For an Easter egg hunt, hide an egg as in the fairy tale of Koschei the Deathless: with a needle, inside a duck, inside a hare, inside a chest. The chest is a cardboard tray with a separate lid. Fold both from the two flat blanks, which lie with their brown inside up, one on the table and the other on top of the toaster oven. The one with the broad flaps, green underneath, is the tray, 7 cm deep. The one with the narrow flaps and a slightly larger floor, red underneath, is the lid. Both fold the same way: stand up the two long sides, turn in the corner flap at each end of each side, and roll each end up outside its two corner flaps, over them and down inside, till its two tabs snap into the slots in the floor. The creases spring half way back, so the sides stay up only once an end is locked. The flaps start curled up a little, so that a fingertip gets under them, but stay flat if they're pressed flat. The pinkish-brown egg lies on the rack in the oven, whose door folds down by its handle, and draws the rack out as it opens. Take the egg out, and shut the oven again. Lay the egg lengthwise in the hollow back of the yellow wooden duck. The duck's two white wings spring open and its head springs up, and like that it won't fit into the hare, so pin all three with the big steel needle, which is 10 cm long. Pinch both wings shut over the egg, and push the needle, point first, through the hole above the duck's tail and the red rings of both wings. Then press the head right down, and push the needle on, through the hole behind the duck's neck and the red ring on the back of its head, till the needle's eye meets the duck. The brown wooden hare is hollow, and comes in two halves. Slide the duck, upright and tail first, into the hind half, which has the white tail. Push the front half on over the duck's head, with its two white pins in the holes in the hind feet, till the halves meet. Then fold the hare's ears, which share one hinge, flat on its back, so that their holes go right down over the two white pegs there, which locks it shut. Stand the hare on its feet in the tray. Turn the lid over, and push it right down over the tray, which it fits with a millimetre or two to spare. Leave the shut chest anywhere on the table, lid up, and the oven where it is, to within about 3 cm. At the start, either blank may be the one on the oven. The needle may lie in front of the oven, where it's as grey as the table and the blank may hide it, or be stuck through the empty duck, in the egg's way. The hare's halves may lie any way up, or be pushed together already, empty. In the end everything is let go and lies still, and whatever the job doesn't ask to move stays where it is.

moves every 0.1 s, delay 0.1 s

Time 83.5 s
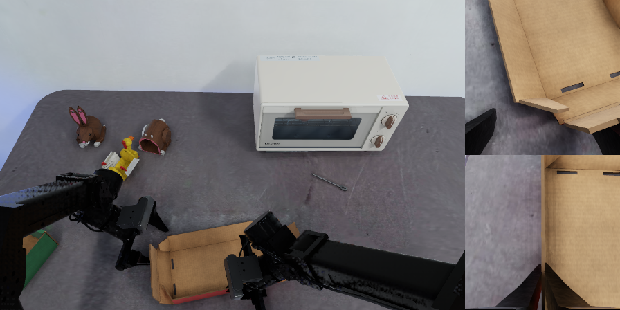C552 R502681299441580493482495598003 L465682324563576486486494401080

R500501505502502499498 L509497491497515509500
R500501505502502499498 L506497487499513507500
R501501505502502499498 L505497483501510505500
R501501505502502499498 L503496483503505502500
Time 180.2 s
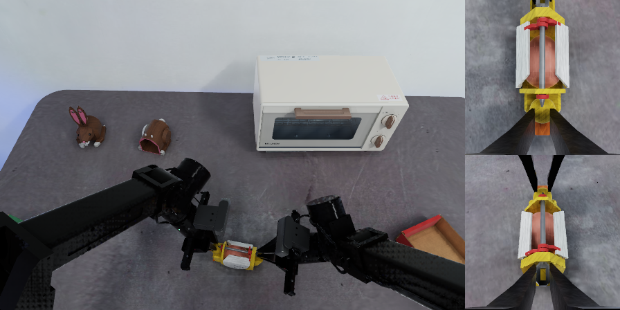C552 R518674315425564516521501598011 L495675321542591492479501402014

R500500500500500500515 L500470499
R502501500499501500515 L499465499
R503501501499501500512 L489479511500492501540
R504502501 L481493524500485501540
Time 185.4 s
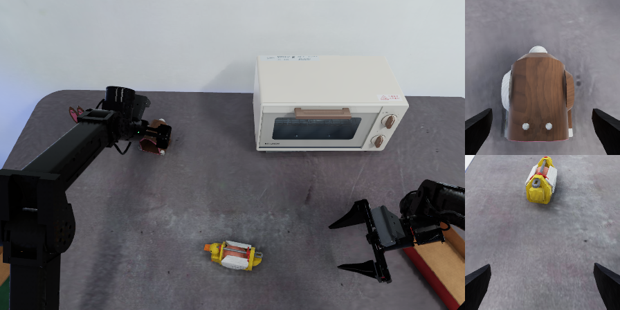C552 R559669317413550501501500600087 L449671402518578560596500471087

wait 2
L500506506
L501513511
L500511508
L501509507
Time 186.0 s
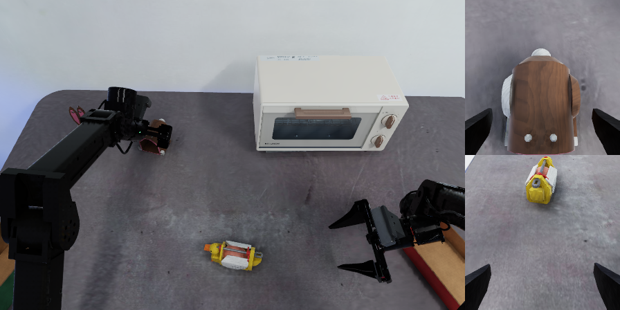C552 R559669317413550501501500600087 L448674404518578560596500471087

L502507509
L503510509
L502507505
L503504504
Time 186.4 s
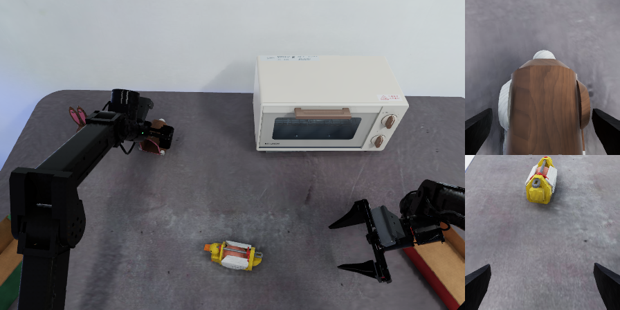C552 R559669317413550501501500600087 L449677407517578560596500472087

L503503505
L504506505
L504507504
L504506504
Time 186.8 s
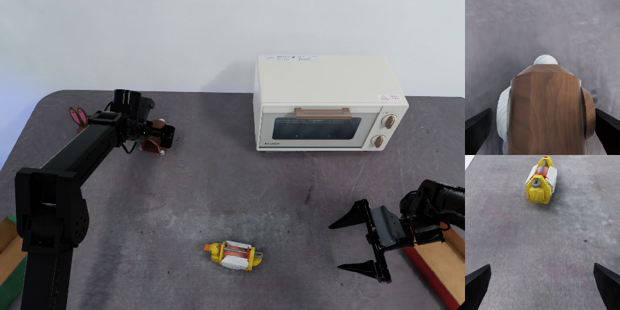C552 R559669317413550501501500600087 L449679409517578561596501472087

L503506503
L503503501500500500460
L503501500500500500460
L502500501501500500460
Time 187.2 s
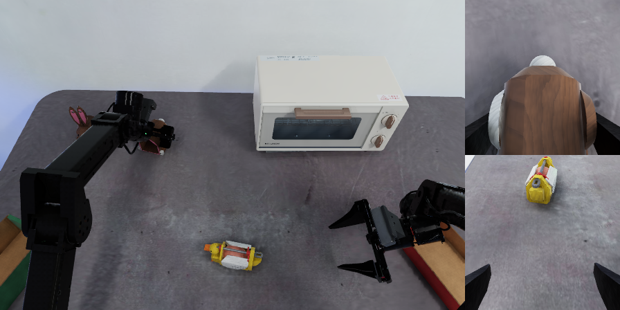C552 R559669317413550501501500600087 L449681410517578560596500472073

L502500500501500500460
L502500501501500500460
L502500500
L502500500
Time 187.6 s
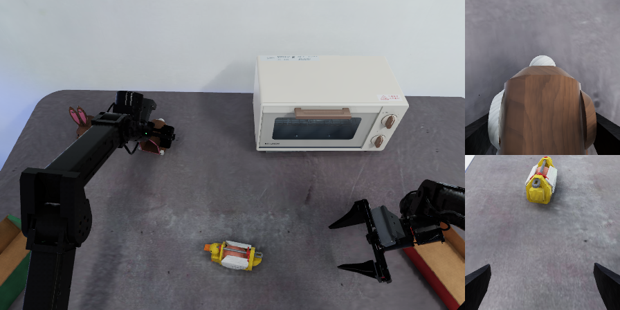C552 R559669317413550501501500600087 L449681410517578561596500472074

hold
hold
hold
hold
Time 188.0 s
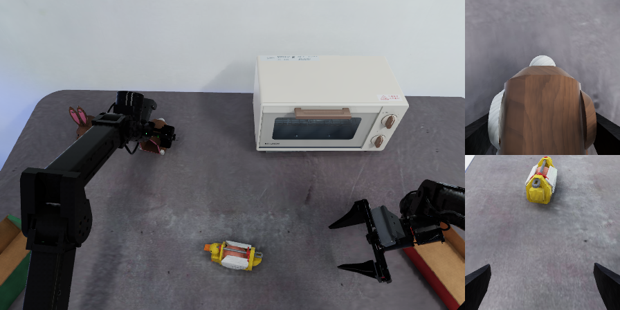C552 R559669317413550501501500600087 L450680410517577561596501472074

L511483494499504500490
L520465488499508500490
L528463484500511500490
L533468485502512500490
L531480483500511500490
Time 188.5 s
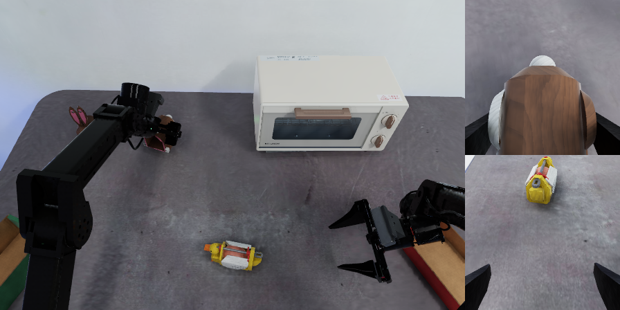C552 R559669317413550501501500600087 L458671406522578559593501464074

L518491487499507501490
L519489488500508500490
L523485486501509500490
L531482482501511500490
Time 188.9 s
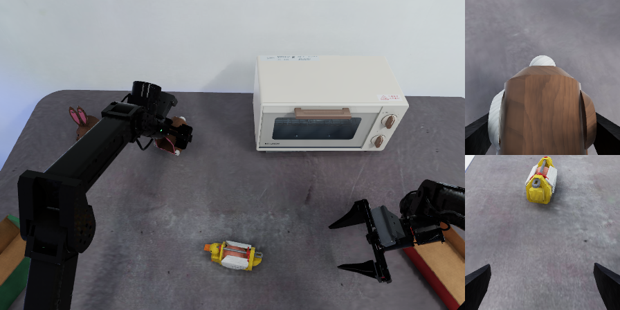C552 R559669317413550501501500600087 L467669401527579555589501455074

L522485489501508499490
L521487489501508499490
L521486486500509500490
L530482482501511500490
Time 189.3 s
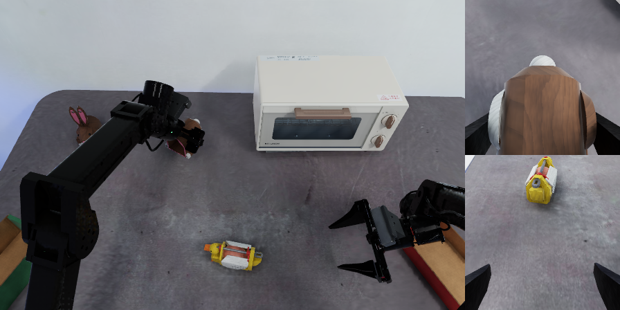C552 R559669317413550501501500600087 L476665395532579552584501446074

L522484488501508500490
L522484488501508499490
L523484487501509500490
L530481483501511500490
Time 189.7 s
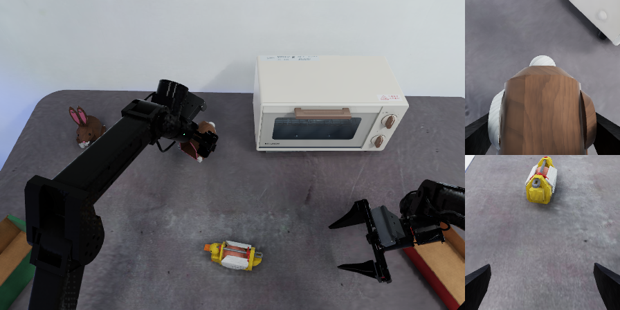C552 R559669317413550501501500600087 L486662390537580548578501437074

L522484488501508499490
L521486486501508499490
L521486484501509499490
L529483480501511499490
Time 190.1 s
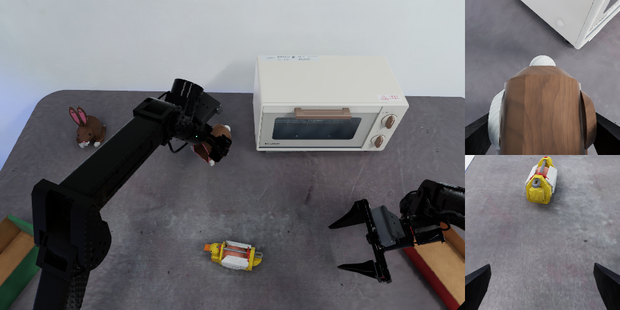C552 R559669317413550501501500600087 L495659384542580543571501429074

L521486486501508499490
L519491483501508499490
L517496478501509499490
L524496473501511499490
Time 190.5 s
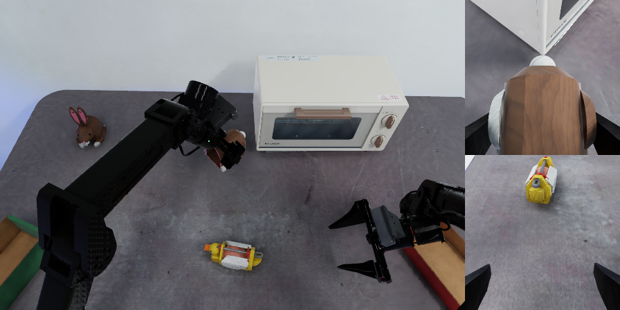C552 R559669317413550501501500600087 L504657377546580538563501422074

L518493483501508498490
L516497482501508498490
L514502477502509498490
L519503471502511498490
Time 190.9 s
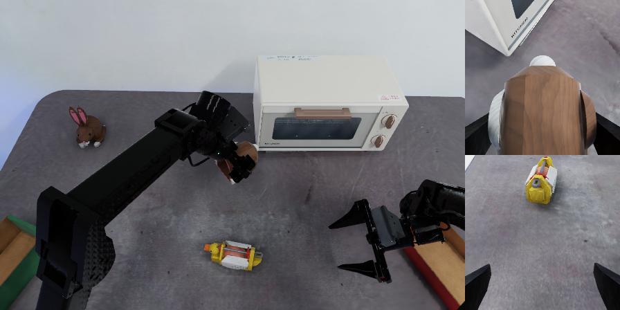C552 R559669317413550501501500600087 L511658368550580533554501416074

L515497482502509498490
L516497481502509498490
L515501477502509498490
L519503470501511498490
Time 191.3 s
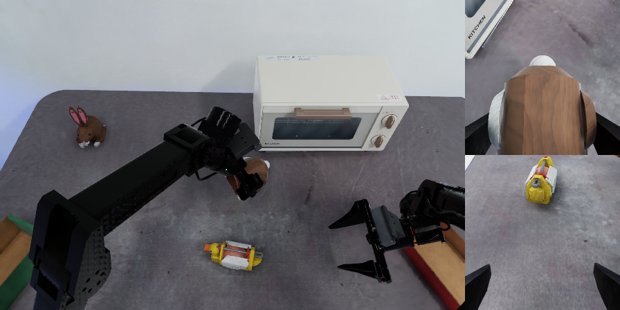C552 R559669317413550501501500600087 L517661359553580527545501411074

L515499481501508497490
L515498481501508497490
L515501478502509498490
L520503470502511498490
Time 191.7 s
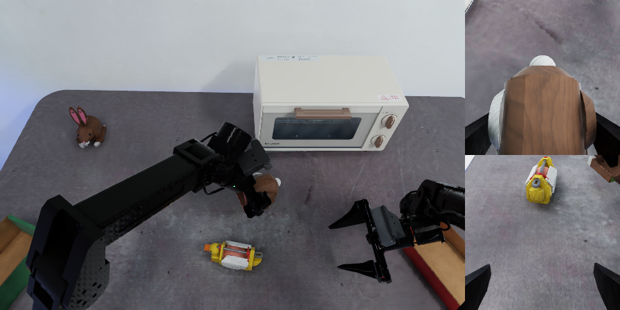C552 R559669317413550501501500600087 L522665349556580522535500406074

L515499480501508498490
L515498480501508497490
L515501478501509497490
L520504470501511498490
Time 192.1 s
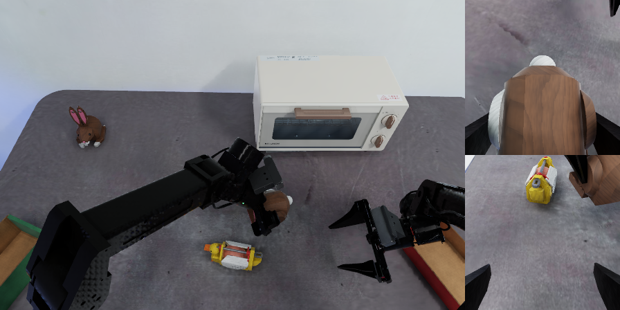C552 R559669317413550501501500600087 L528668340558580516526501403074

L515499479501509497490
L514499480501508497490
L515500478501509497490
L519503472501511498490
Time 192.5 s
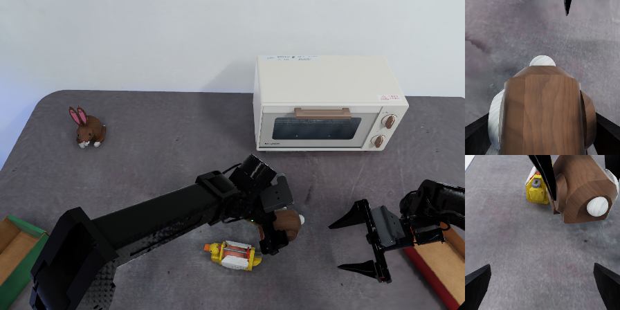C552 R559669317413550501501500600087 L534671330560579510515501401074

L515501479501508498490
L511506485500506497490
L507512491500505498490
L508512490500505498490
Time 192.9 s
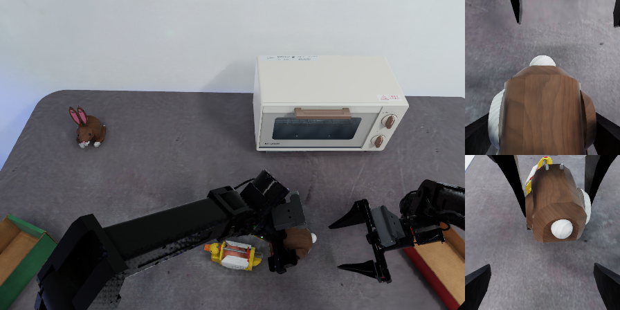C552 R559669317413550501501500600087 L539674322561579505506501400074

L508509490500505498490
L507505493500504498490
L505504495500504498490
L504502496500503498490
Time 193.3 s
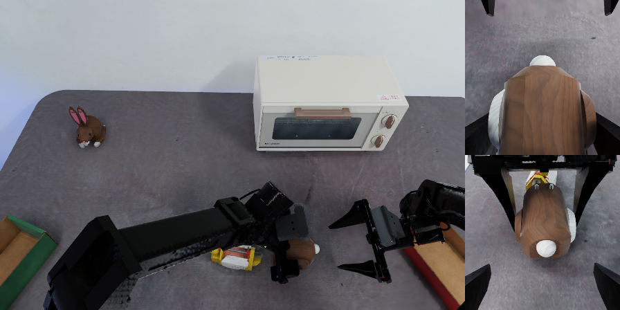C552 R559669317413550501501500600087 L541679319562579502502501400074

L503502498500502498490
L502503499
L501504500
L502504500
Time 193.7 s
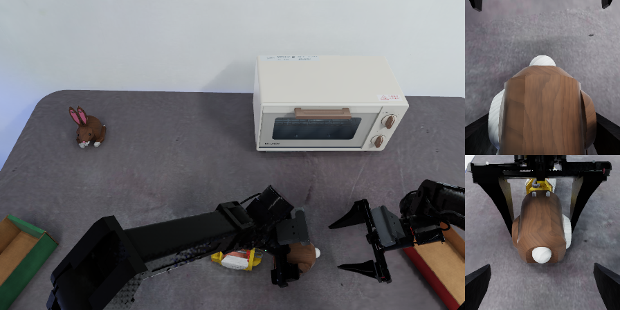C552 R559669317413550501501500600087 L542681318562578501500502400074

L501503500
L500503501
L500503500
L500503500
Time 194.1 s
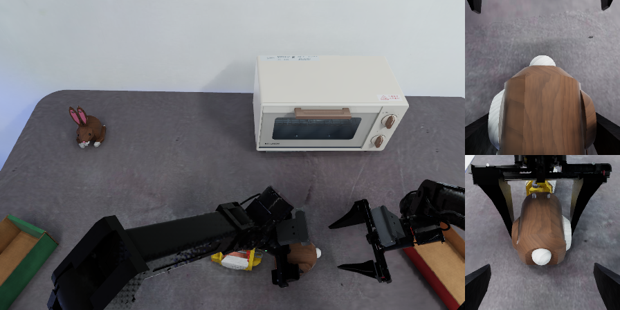C552 R559669317413550501501500600087 L542681318563577501500501400074

L499503500
L499502501
L499502501
L499502500
L499502500
L499502500
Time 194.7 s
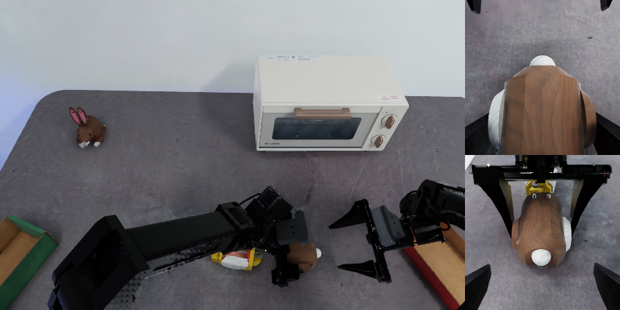C552 R559669317413550501501500600087 L542681318564577500499501400074

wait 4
L499501500500500501515
L499501500500500501515
L499501500500500500512
L502494500
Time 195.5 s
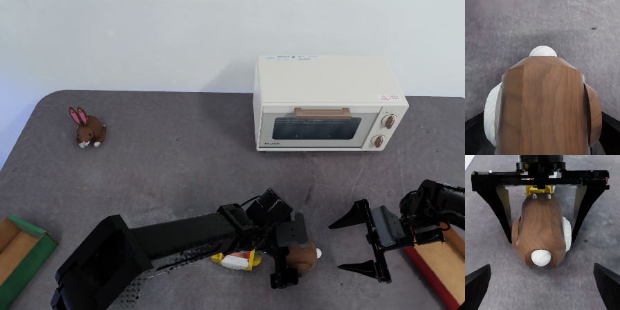C552 R559669317413550501501500600087 L541684318561579501499502400086

L503492501
L502493501
L502495501
L492485501
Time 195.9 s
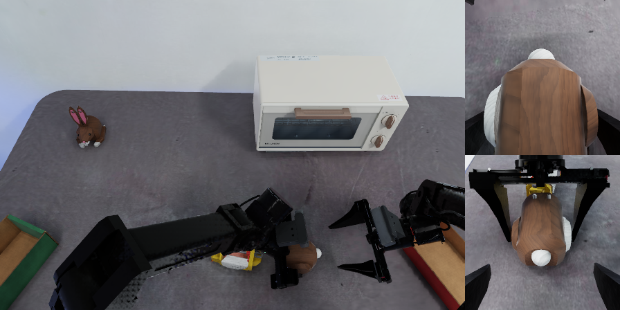C552 R559669317413550501501500600087 L542683317563578501499502400087

L483474501
L486480500
L485483498
L480481496498501503500
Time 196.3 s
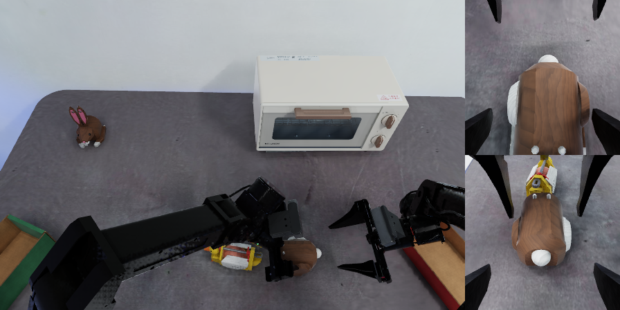C552 R559669317413550501501500600087 L538674318564577502500502400087

L484483499
R495503500 L477493501501502506475
R490506500 L467501500503503512475
R491505501 L470502501503502512486
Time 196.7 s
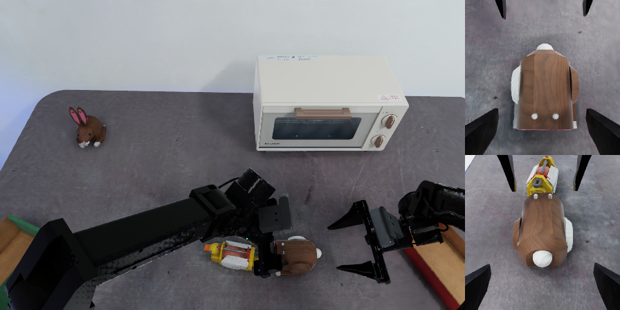C552 R557670317413550500501500600087 L530668318561579501499502400070

R491505502 L469502501503503513500
R489506502 L464502501503504514500
R491505503 L470500502503503511500
R491505503 L469500502502504512500
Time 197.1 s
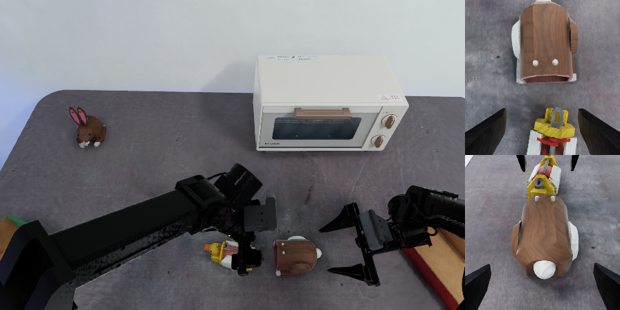C552 R553672316413550500500500600087 L519668319548588502495505400063

R489506502 L465500501501505515500
R491504502 L470500502501504512500
R496501503 L472500501501505511500
R499500503 L473500500500505511500
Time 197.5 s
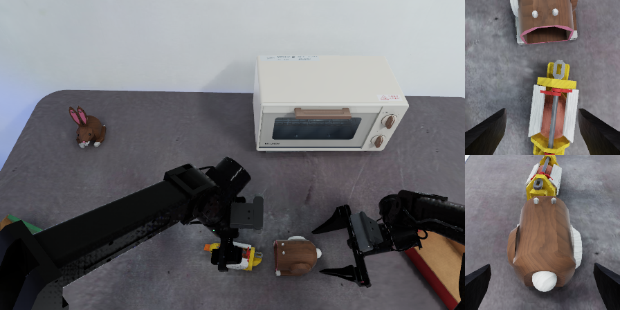C552 R550674317413550500500500600087 L508668320535594502490506401063

R500500502 L473499500500505510500
L479499499500504508500
L484502499499504507500
L486505500499503506500
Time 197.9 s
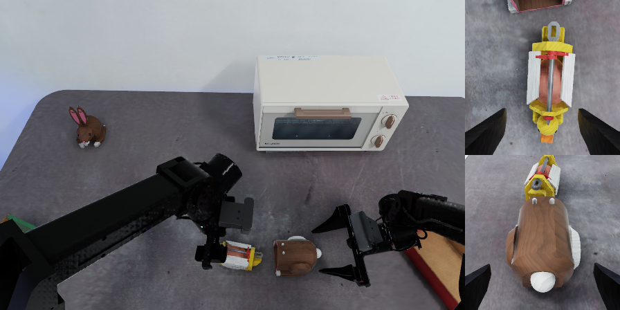C552 R550674317413550500501500600087 L500668321526597500484504401063

L487507499499503505500
L488506499499502505500
L489506498499502505500
L489506498499502505500
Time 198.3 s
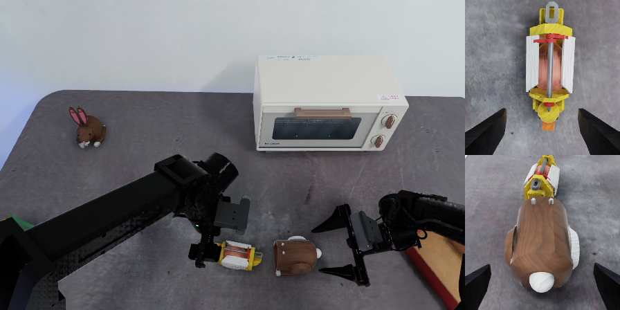C552 R550674317413550501501500600087 L497669321522598500482504402063

L489507498498502505500
L490506498498502504500
L493504498499501503500
L496503497
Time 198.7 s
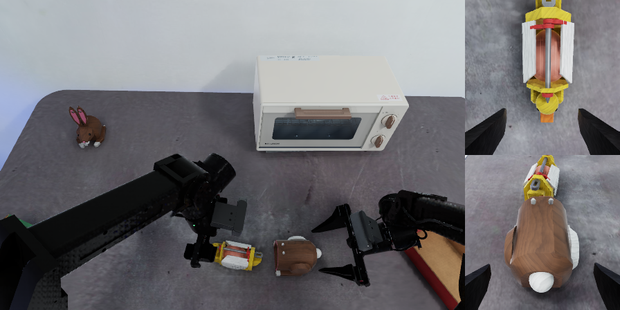C552 R550674317413550501501500600087 L494670322518598499480503402063

L497502497
L498501498
L498501498
L498501498
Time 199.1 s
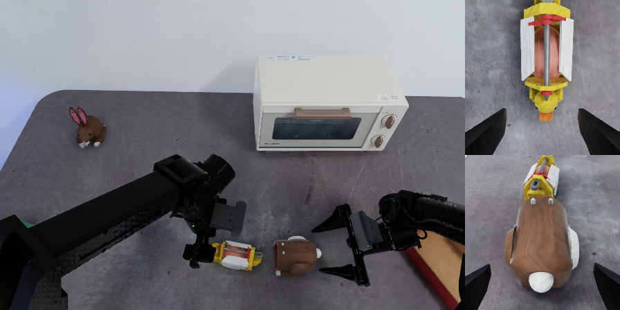C552 R550674317413550501501500600087 L494671321517598499480502402063

L498501498
hold
hold
hold
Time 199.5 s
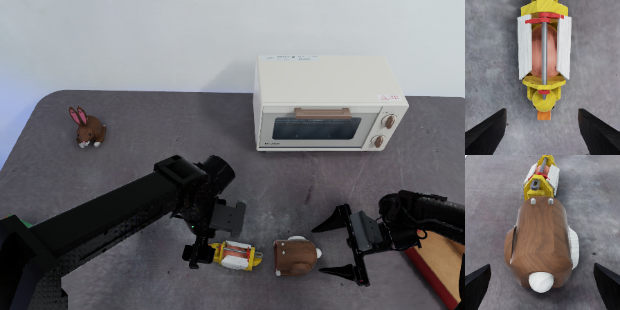C552 R550674317413550501501500600087 L493671321517599498480502402063

hold
R489507500 L501509499
R480513500500501499500 L503516499
R483510500 L503513500
R486508503 L503512502
R485508503 L503512502
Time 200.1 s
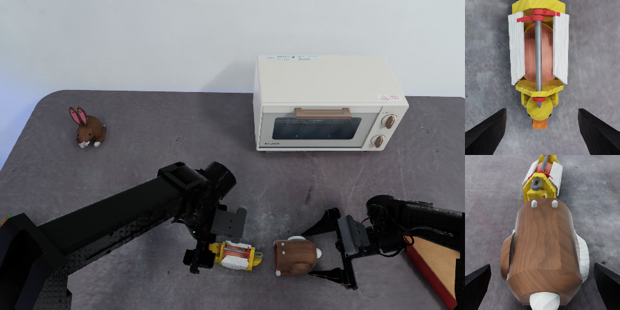C552 R544678317414551501502500600087 L494675320516599498479501402063

R484508502 L503513501
R488507502 L503511501
R493504502 L503506501
R497501501501500500460 L502507501
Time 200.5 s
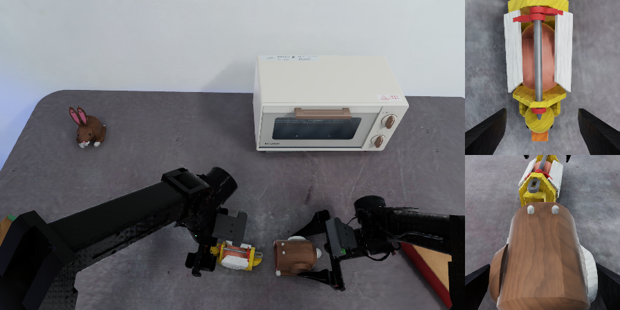C552 R539681317414551502502500600087 L494679320516599498479501402063

R499500500501500500460 L502508501
R499500500501500500460 L502510501
R499500500500500500460 L503509501
R499500500500500500460 L503509501
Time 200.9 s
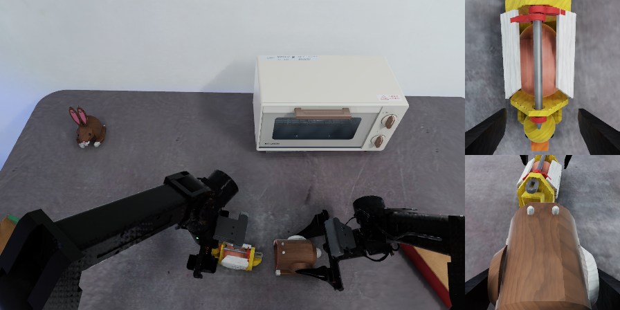C552 R539681317414551502503500600074 L495682320516599498479501402063

L502508501
L501505501500499500460
L501503501500499500460
L501502501500499500460
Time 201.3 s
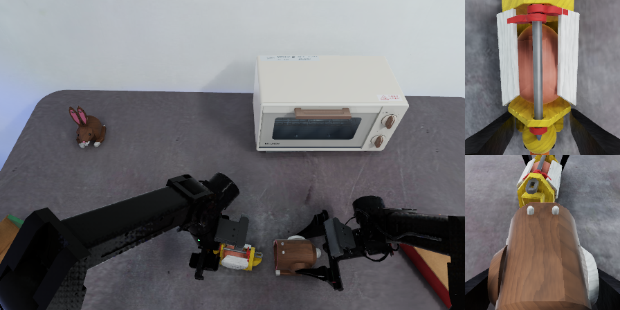C552 R539681317414551502503500600074 L495683320516599498479502402042

L501502501499499500465
L501502501499499500465
L501502501500499499465
L501502501
